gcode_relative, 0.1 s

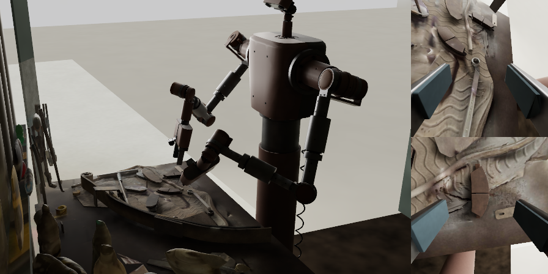R 402 -165 84, 20 -2 -98, -11 -99 0, 75. L 416 90 106, -7 -77 -63, -92 -20 34, 60. Camera 956 1670 880, -33 -88 -34, -94 35 0

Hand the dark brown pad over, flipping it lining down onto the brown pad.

T1 G91 G1 X0.4 Y0.2 Z-0.5 A0.0 B0.0 C0.0 S75.3
T2 G91 G1 X0.4 Y-0.7 Z0.5 A-0.1 B0.2 C0.1 S62.1
